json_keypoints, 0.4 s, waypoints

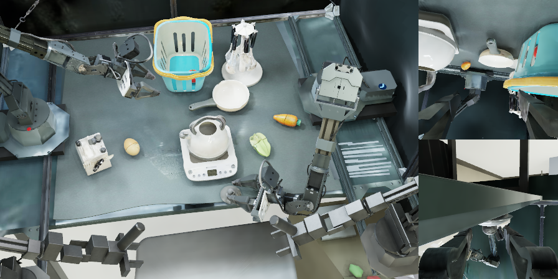R -293 -96 28, 45 86 -24, -88 47 1, 41. L 17 91 158, 4 -85 -53, 99 12 -11, 63. Camera -985 67 1247, 58 -8 -81, -14 -99 0
{"right": {"points": [-347.6, -199.4, 56.8, -266.4, -110.7, 27.5, -320.0, -82.1, 28.3]}, "left": {"points": [11.4, 193.4, 221.2, 57.7, 96.4, 153.6, -24.3, 86.4, 162.7]}}

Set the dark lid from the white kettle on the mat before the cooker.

{"right": {"points": [-347.6, -214.7, 116.3, -265.9, -126.0, 87.2, -320.9, -96.9, 88.2]}, "left": {"points": [11.3, 193.5, 221.0, 57.8, 96.4, 153.6, -24.3, 86.4, 162.7]}}
